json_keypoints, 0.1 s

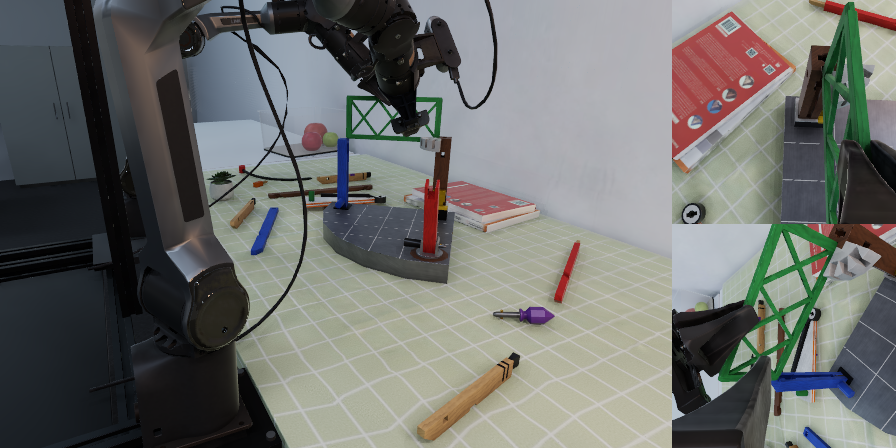R 391 -50 274, 56 64 -52, -3 -61 -79, 99. L 461 92 270, 52 -48 -71, -67 -74 1, 6. Camera -46 -676 337, 42 84 -34, 89 -45 0
{"right": {"points": [323.2, -126.8, 336.5, 392.3, -13.1, 320.9, 388.9, -85.9, 227.2]}, "left": {"points": [398.7, 150.0, 354.3, 452.5, 82.7, 269.7, 469.9, 101.7, 269.6]}}

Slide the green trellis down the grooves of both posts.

{"right": {"points": [323.2, -127.0, 336.4, 392.4, -13.1, 321.2, 388.9, -86.5, 226.8]}, "left": {"points": [399.2, 150.8, 350.2, 454.9, 85.7, 265.5, 468.4, 100.5, 265.4]}}
